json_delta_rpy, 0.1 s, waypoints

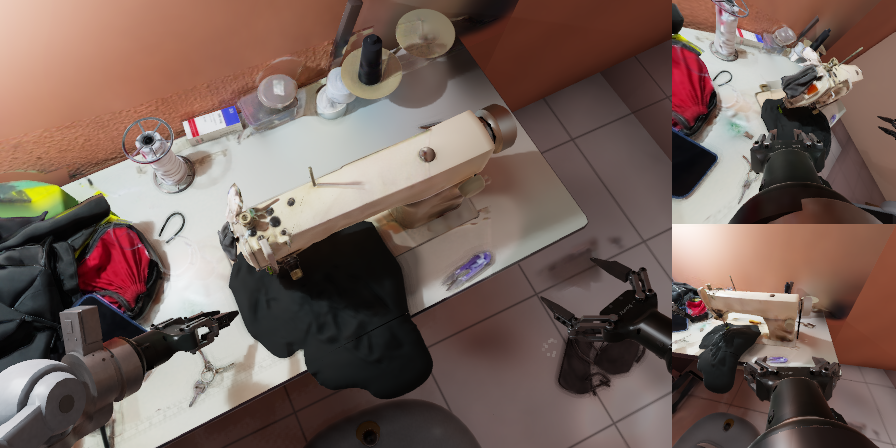R 298 -344 173, 77 21 -60, 26 -97 -1, 102. L 435 171 110, 25 -63 -73, -36 -76 54, 41. Camera 271 37 878, 30 -11 -95, -34 -94 0

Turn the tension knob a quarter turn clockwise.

{"left": {"position": {"x": -4.5, "y": -10.7, "z": 6.7}, "rotation": {"roll": -7.7, "pitch": 1.5, "yaw": 5.5}, "grip": 0.42}}
